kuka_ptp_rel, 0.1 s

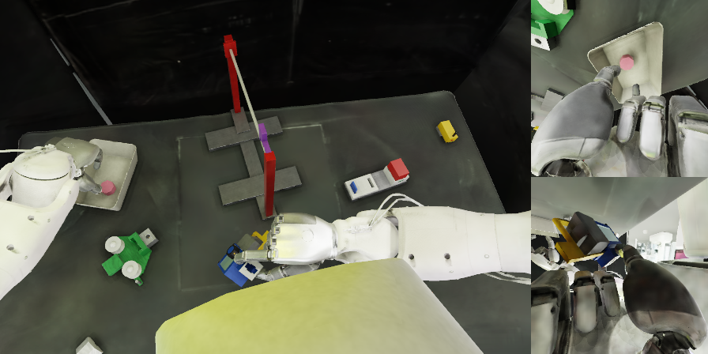R joints 81 -47 -30 106 -117 -44 9, 293 38 144, -2 73 -68, -52 -59 -62, 32, tips -51 -75 199, -47 -116 199, -27 -77 97, -7 -79 92, 11 -86 82. L joints 68 -52 12 68 -119 22 -5, 563 360 79, 3 20 -98, 100 8 4, 40, tips -51 68 197, -50 118 196, -27 78 98, -5 80 94, 13 86 84. Camera 171 32 800, 41 -7 -91, -17 -99 0

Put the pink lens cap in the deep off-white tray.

R: PTP_REL {A1 -0.67, A2 -1.39, A3 -0.96, A4 2.23, A5 5.50, A6 0.80, A7 -5.49}
R: GRIP(0.0)
L: GRIP(42.6)
